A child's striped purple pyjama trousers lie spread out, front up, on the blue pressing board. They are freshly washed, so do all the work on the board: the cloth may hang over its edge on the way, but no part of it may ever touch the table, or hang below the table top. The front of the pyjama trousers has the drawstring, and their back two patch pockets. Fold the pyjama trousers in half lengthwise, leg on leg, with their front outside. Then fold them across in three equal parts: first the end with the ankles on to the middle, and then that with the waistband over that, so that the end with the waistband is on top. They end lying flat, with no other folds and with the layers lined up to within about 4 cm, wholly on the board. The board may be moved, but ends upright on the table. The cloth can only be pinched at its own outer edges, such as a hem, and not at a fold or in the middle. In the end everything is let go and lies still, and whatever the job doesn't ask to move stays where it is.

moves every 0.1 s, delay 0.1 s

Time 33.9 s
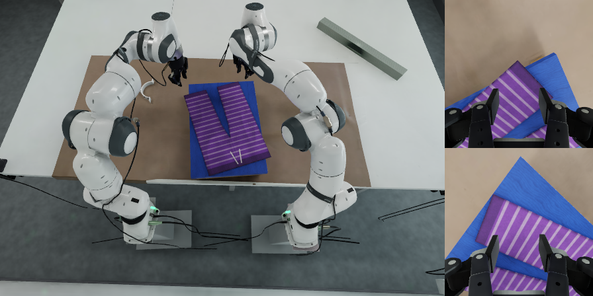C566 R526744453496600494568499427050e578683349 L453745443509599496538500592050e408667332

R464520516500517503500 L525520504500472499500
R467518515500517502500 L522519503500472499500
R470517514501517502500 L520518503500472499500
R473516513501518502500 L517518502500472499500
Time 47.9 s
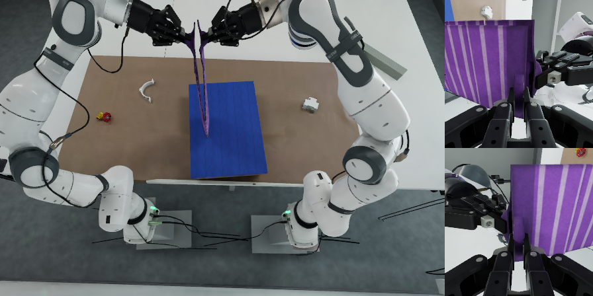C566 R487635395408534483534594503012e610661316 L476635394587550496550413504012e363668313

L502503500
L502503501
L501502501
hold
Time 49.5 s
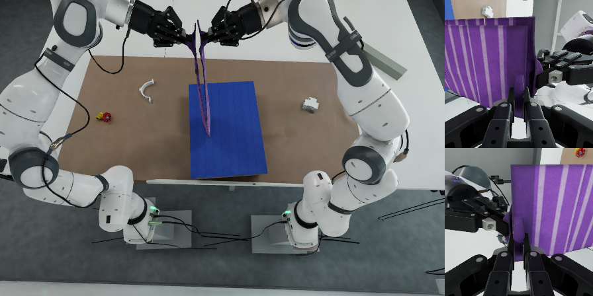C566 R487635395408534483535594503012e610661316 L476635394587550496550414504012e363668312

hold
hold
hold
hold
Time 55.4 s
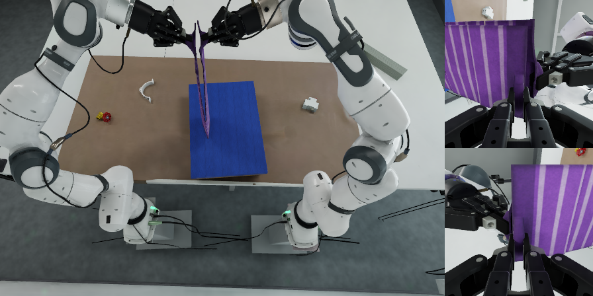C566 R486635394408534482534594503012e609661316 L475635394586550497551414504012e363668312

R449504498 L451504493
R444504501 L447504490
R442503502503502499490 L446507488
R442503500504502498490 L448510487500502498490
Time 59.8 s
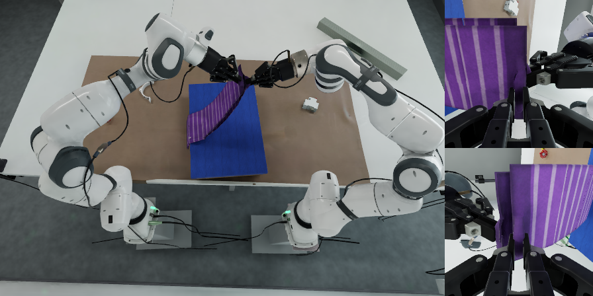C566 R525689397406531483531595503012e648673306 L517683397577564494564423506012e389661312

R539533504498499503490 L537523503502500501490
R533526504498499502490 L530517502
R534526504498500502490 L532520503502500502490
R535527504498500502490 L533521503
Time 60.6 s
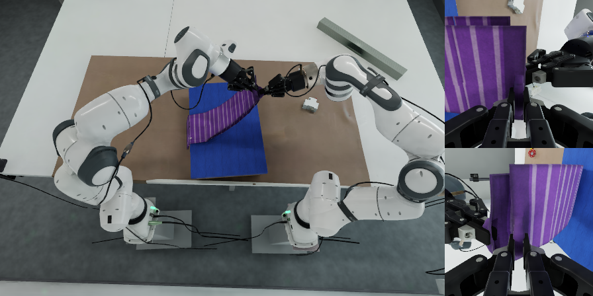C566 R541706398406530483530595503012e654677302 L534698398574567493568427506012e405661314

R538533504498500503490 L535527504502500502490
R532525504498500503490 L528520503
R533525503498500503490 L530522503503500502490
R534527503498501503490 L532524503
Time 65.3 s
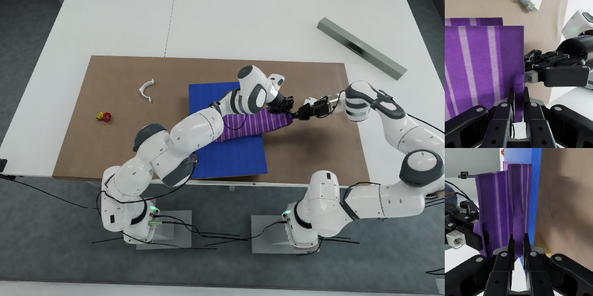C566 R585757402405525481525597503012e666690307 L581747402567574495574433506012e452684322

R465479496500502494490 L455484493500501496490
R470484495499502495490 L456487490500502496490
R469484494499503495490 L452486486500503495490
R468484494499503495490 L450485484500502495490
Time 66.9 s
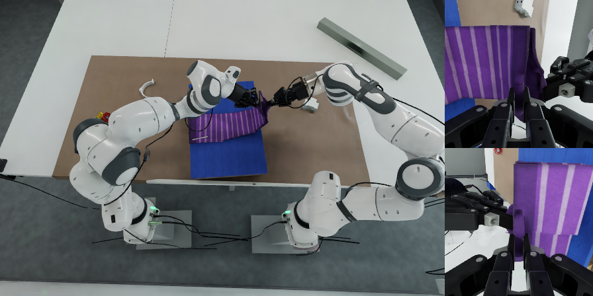C566 R550727399413546482546589506012e652675302 L541730401579561496561421505012e416663315

R458504498498503493490 L456504487501501492490
R455510498498502493490 L454509487500501492490
R452516498498502493490 L453513487500500492490
R456518499498502494490 L458514488500500493490
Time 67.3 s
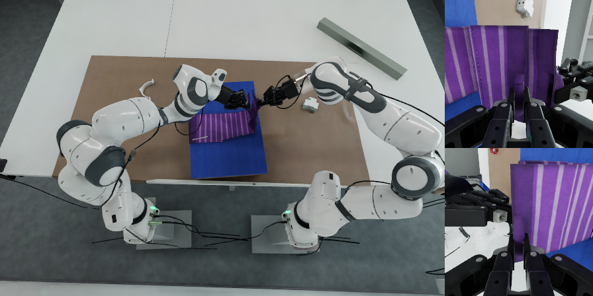C566 R539725397416551482551586506012e647671303 L529732400582557496557418504012e407661314

R454521499498502494490 L458520487500500493490
R453524499498503493490 L458523487500500492490
R459523500498503494490 L464522488501501493490
R459529500499503493490 L464526488500501493490
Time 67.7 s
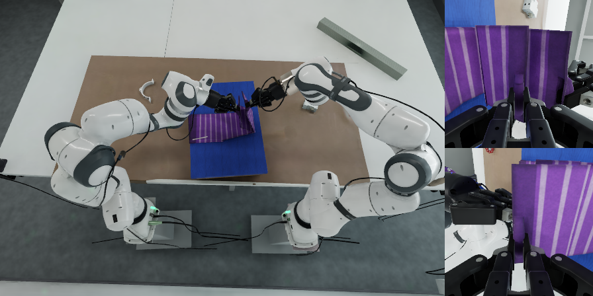C566 R527727396418555482555583507012e640668307 L518738399584554497554416504012e400660312

R459534500499502493490 L466527488500501493490
R466532501498502494490 L472522489500501493490
R469534502499502494490 L475522489500501493490
R474534504499503495490 L479519489500501493490
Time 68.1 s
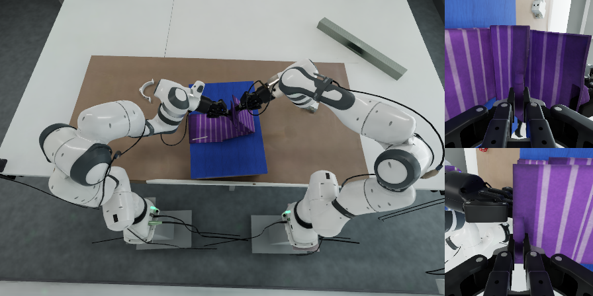C566 R517732395421559482559581506012e633665310 L510747398585552497552415504012e397660312

R478533505499503496490 L481517490500501494490
R483529505499502497490 L485512492500501494490
R487527505500501497490 L487510493500500495490
R489525505 L489510494500500495490
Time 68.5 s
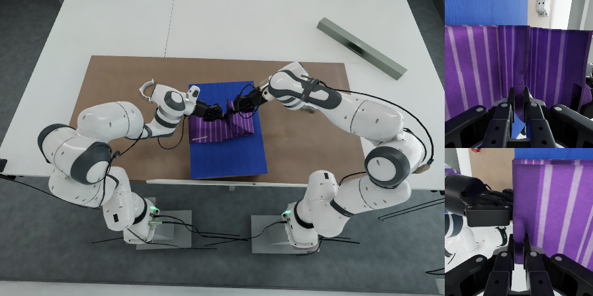C566 R511738395423561482562579505012e626663312 L506753397586551496551414503012e397660313

R490524506 L491510495500500495490
R490524505 L491510495500500495490
R491524505501502498490 L492510497500500496490
R491523505501502498490 L492510497500500496490
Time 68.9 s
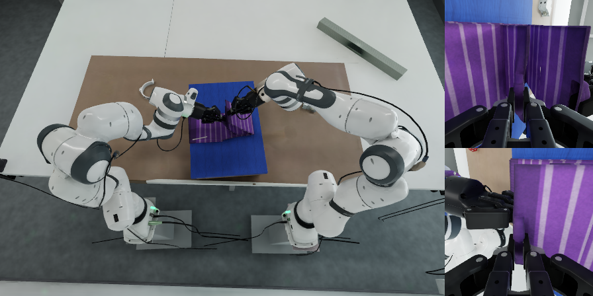C566 R509740395424562482562578505012e623663314 L504755396587550496550413504012e397660313

R491523504501502497490 L492511498500500496490
R493522504 L493510499500500496490
R495520504 L495509499500500497490
R496518505 L496506500500500497490
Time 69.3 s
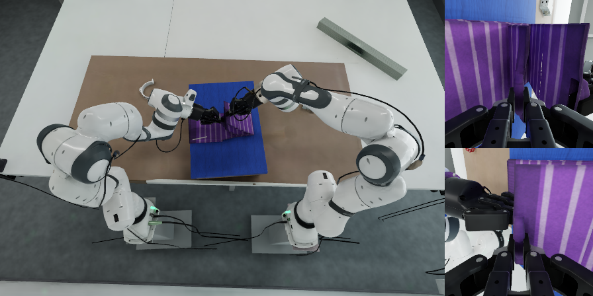C566 R507742395424563483563577505012e621662314 L502757396587549496549413504012e397660313

R497516505 L497505499500500497490
R497515505 L497504499500500497490
R497515505 L497504500501500497490
R498514504 L497504500
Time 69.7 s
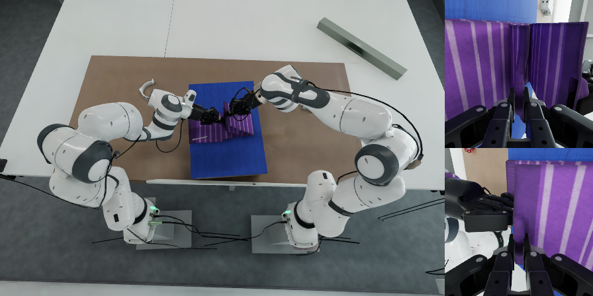C566 R507744395424563483563577505012e619662314 L502757395587549496549413504012e397660313

R498512502 L498503500
R499507501
hold
R500498500
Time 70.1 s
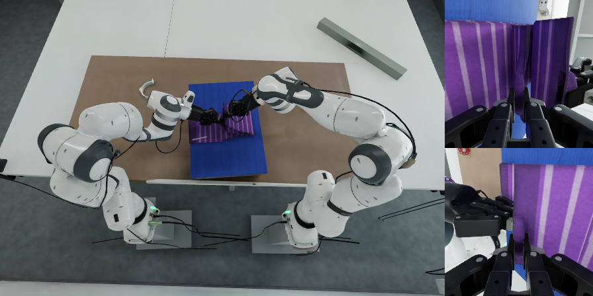C566 R506748396426565484565576505012e616661314 L501759396588547496547412503012e397660313

R501496500
R501496500
R501496499
R500496498
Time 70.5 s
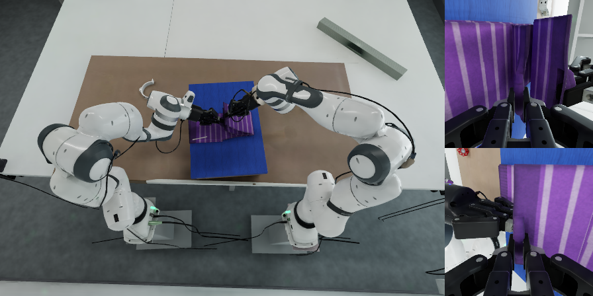C566 R506748396426565485565576505012e615661314 L501759396588547496547412503012e397660313

R500497497
R500497497
R500497497
R500497497
R500497497
R500498497
R500499497
R500501497
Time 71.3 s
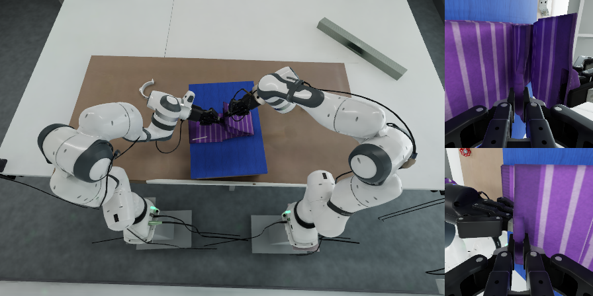C566 R506746396425564485564576505012e616661314 L501759396588547496547412503012e397660313

R501502498
R501502498
R501502499
R501502499
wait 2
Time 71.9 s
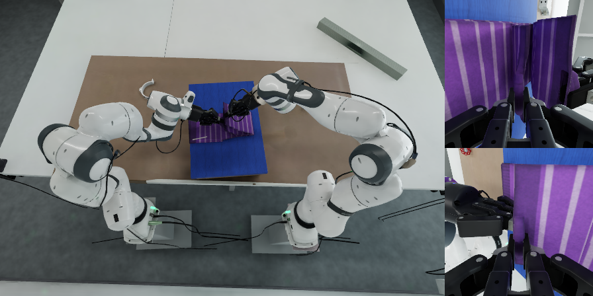C566 R506747396425564484564577504012e616661314 L502759395588547496547412503012e397660313

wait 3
L500499500500500500522
L500499500500500500522
L500499500500500500522
L500499500500500500512
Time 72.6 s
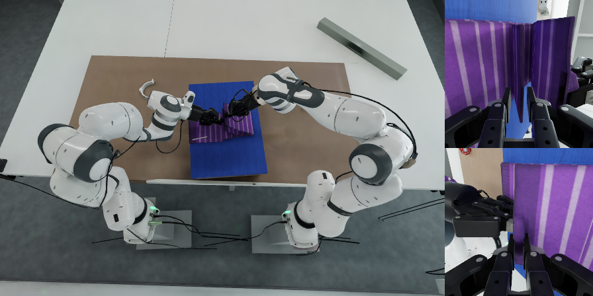C566 R506747396425564484564577504012e616661314 L502759395588547496547412503028e397660313

hold
hold
hold
hold
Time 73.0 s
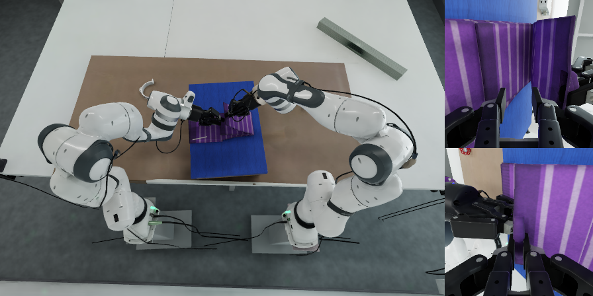C566 R506747396425564484564577504012e616661314 L502759395588547496547412503034e397660313

hold
hold
hold
hold
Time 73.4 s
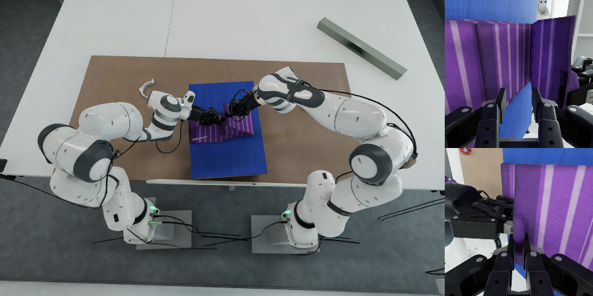C566 R506747396425564484564577504012e616661314 L502758395588547496547412503034e397660313

hold
L492496500
L484493500
L473485500499500504500
L463480499499500508500
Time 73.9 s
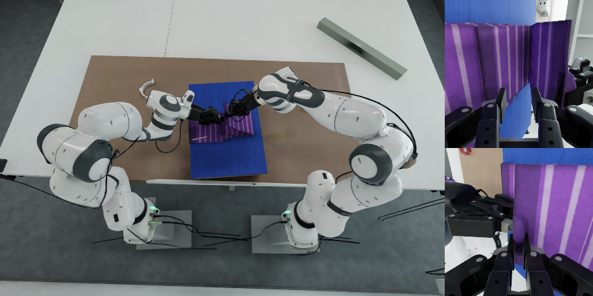C566 R506747396425564484564576504012e616661314 L500758396588547497547412503034e396660313

R499502500501500497490 L457472499499499513500
R498504500501500494490 L455466498499498516500
R498505500501500493490 L463470495499498515500
R497508502502501488490 L463472495500498516500
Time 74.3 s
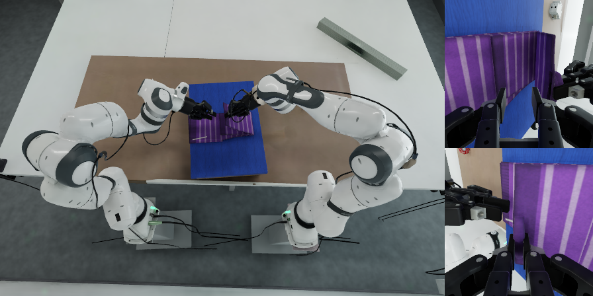C566 R506747395426565484565575506012e616661314 L490750399581559496559419503034e387660308

R496511504503502485490 L462477496500498518500
R495513505503502483490 L462482497499498518500
R494515507503502482490 L459482500498499518500
R495517509503502481490 L456484503497499518500
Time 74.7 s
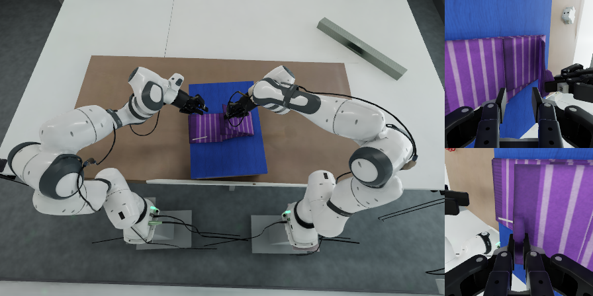C566 R506748393433573485573568508012e615661313 L480741400571570499570429503034e380661300

R496518511504503480490 L453485506497499518500
R497519511504503480490 L452487508497498517500
R497519510503503480490 L451489510498498517500
R498520510503503481490 L451490510498498517500
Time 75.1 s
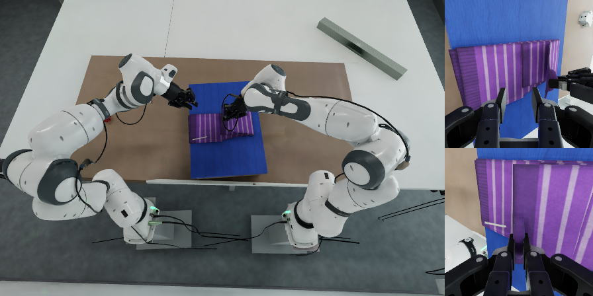C566 R505751393446583489583555510012e609660312 L467735403560580499580440503034e379661296

R499517510502502484490 L462494506497498513500
R500518509502502484490 L461495508497498513500
R501519509502502484490 L458497510497498514500
R501521508502502482490 L453497513497498515500
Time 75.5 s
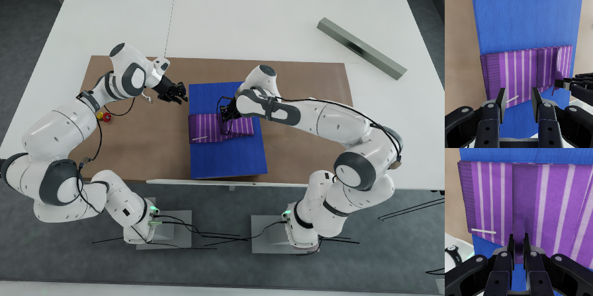C566 R504755394456590492589544511012e603659311 L456731406552585500585448503034e379661294

R500518507501502485490 L461499512497498513500
R499519508501502485490 L460501515496498513500
R500521509501502484490 L457503517496498514500
R501522509502502484490 L453504520496498515500
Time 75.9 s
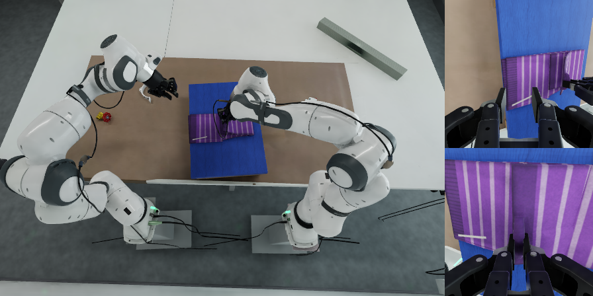C566 R504758394466594494593534511012e598659311 L446727409545589502589455503034e380661294

R501519509502502486490 L460505518496498513500
R501515508501502489490 L464505517496499512500
R501510508500502491490 L467507515496500511500
R502507508500502493490 L469507513496500511500
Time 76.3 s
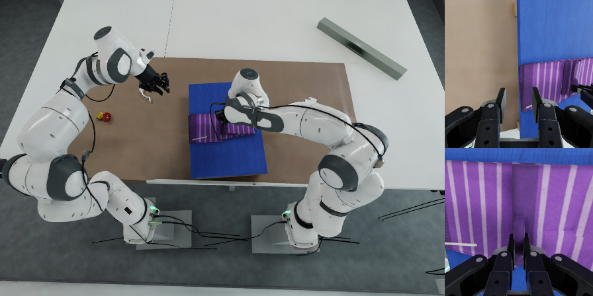C566 R504762394474597495596526511012e593660311 L436726414539592502592461505034e382661296

R502505507500502494490 L471508512496500510500
R502505507500502495490 L474508510496501509500
R501505506500502495490 L477508508497501509500
R501505505500501496490 L478508507497501508500
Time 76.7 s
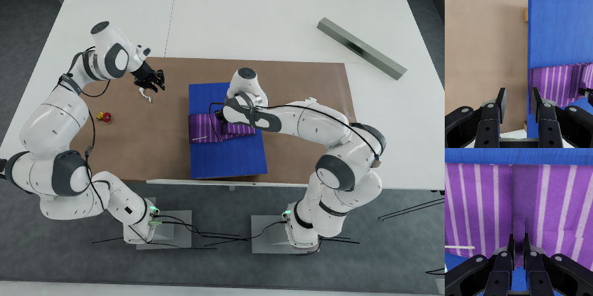C566 R504763395477597495597523510012e591660311 L431725417535594502594465506034e384660298

R500504503 L479508506497501508500
R500502502 L479508505496501508500
L479508505496501508500
R500498499 L482508505496501507500
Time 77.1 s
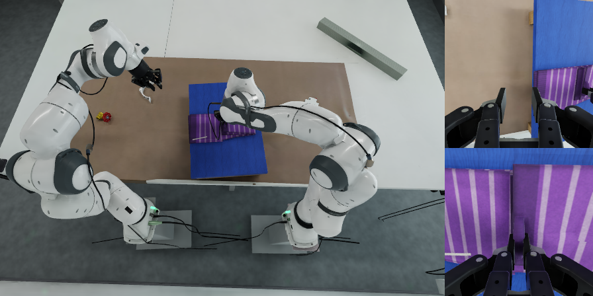C566 R504764396481598496598519510012e588661312 L428725419532595502594467506034e384660299

R500497498 L485509504497501507500
R500497498 L487509503497501506500
R500498497 L488509502497501506500
R500498497 L488509502497501506500
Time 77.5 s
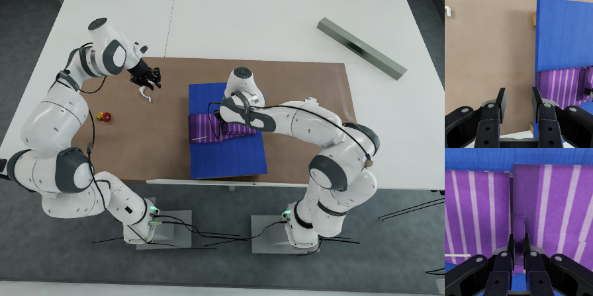C566 R504764397481598496598519510012e588661312 L427725419532595502595468506034e385660300

R500498497 L488509501497500506500
R500498497 L491508502497500505500
R500498497 L495505502498500504500
R500498497 L499503501
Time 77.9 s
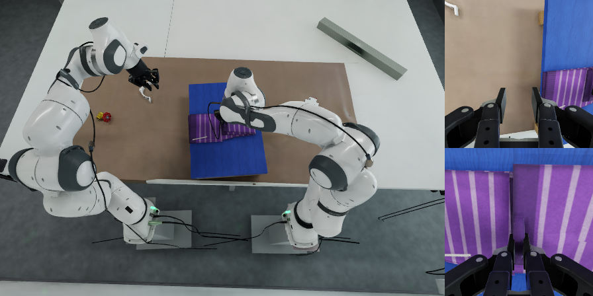C566 R504764397481598496598519510012e588661312 L424727420528596500596472506034e386660301

R500499497
R500500497
R501501498 L500498498
R501502498 L499498498
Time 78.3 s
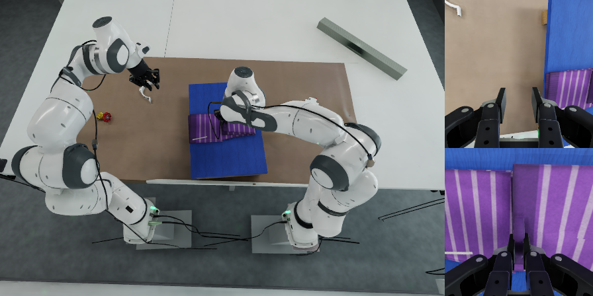C566 R504763396480598496597520510012e588660312 L424727420526597499596474506034e388660302

R500502498 L500498498
L500499498
L501499497
L501499497
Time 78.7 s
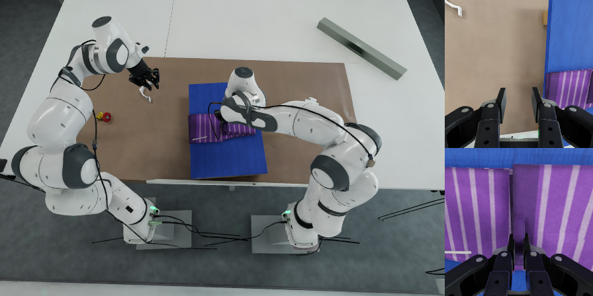C566 R505764396480598495598520510012e589660312 L424727420526597499596474506034e388660302

L501499497
L501499497
L501499497
L501499497
L501500498
L501501498
L501502498
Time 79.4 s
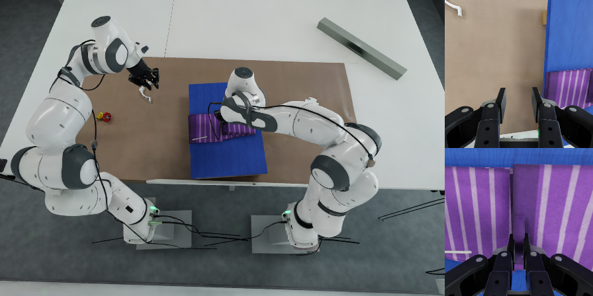C566 R504764396480598495597520510012e589660312 L424727420526597500596474506034e387660302

L501502499
L501502499
hold
hold
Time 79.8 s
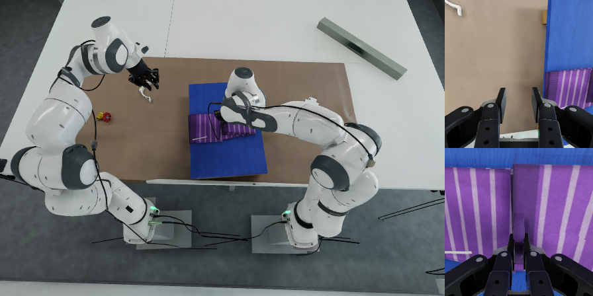C566 R504764396480598496597520510012e589660312 L424727420526597499596474506034e387660302

hold
hold
hold
R500500500500500500532
R500500500500500500532
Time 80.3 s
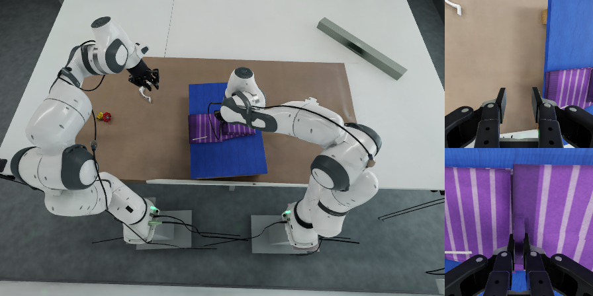C566 R504764396480598496597520510012e589660312 L424727420526597499596474506034e387660302

R500500500500500500532
R500500500500500500523
R500500500500500500511
hold
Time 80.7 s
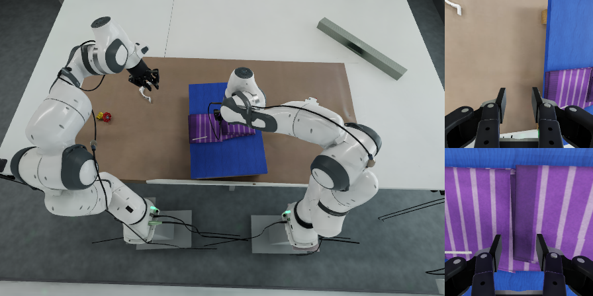C566 R504764396480598496597520510044e589660312 L424727419526597499596474506034e387660302

hold
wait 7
R500492500
R499483500
R490474499501501497500
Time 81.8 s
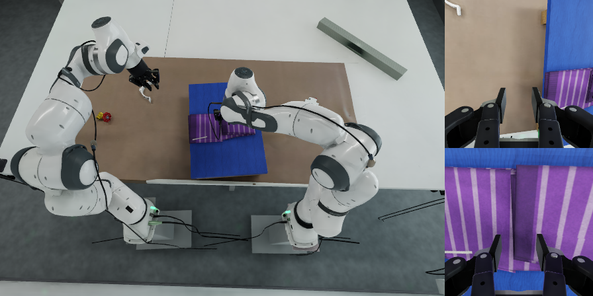C566 R504763396480598496597521510044e589660311 L424727420526597500596474506034e387660302

R481466499501501493500
R468471497502501489500
R459479498502501486500
R456491502503502484500
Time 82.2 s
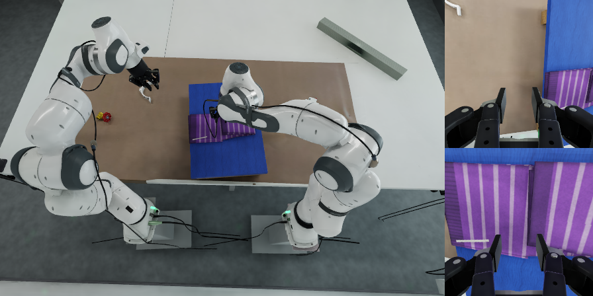C566 R499754393482598496598519510044e588660311 L424727420526597500596474506034e387660302

R453502506504502484500
R451509509504502484500
R452511509504501486500
R451514507502501489500
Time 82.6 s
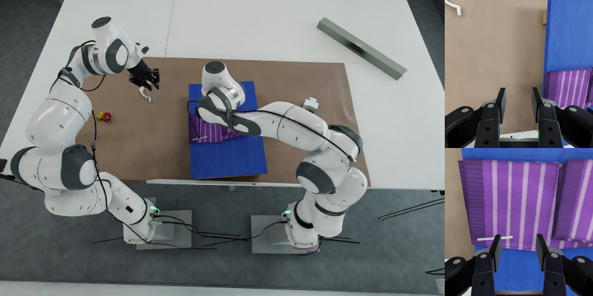C566 R486751391492600498599508510044e576664311 L424727420526597500596474506034e387660302

R449517505501502493500
R451518503499502495500
R455525503499502496500
R460530503498502497500
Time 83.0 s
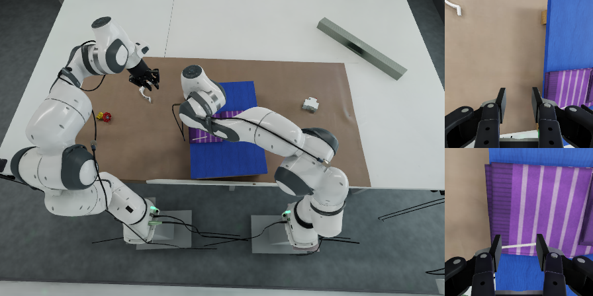C566 R473754391498600501599502511044e562670311 L424727420526597500596474506034e387660302

R465532503498502497500
R475526504498502497500
R482525504498502498500
R488524503
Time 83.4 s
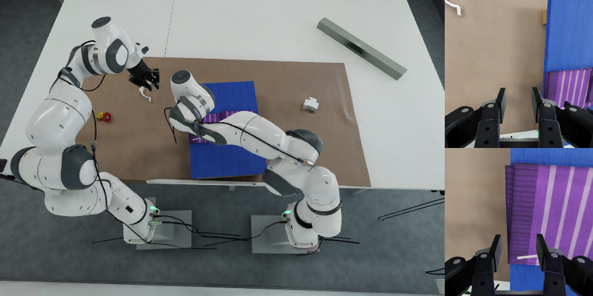C566 R465760391499600502599501510044e555675312 L424727420526597500596474506034e387660302

R490524502
R491523503
R491522503
R492522502
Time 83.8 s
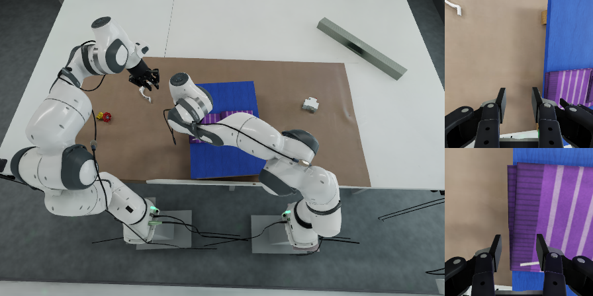C566 R464764391500600501599500510044e552677313 L424727420526597500596474506034e387660302

R492522501
R493523501
R494523501
R495521501
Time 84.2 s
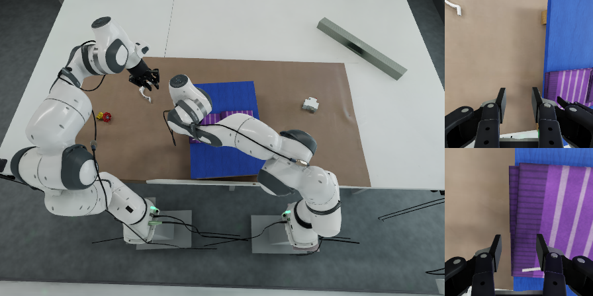C566 R463766392500600502600500510044e551678313 L424727420526597500596474506034e387660302

R495518501
R495515500
R495514500
R495514500
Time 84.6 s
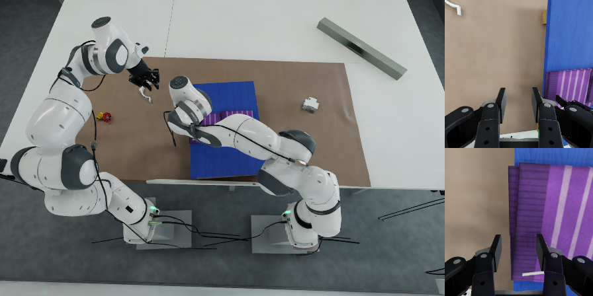C566 R463768392500600502600500510044e551678313 L424727420526597500596474506034e387660302

R495514500
R496512501
R496509502
R496503502
